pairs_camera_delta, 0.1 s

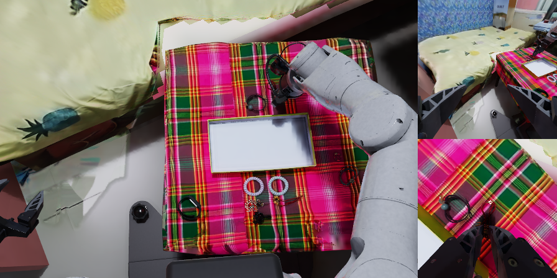R 211 -128 1217, -15 12 98, 68 -70 19, 13. L -401 110 912, 27 -59 76, 95 29 -11, 79. Camera 1169, 0 -27 -96

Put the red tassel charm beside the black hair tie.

R: position x=-1 y=+5 z=+12 rotation rx=-0.2 ry=-0.1 rz=-0.1 grip=-13
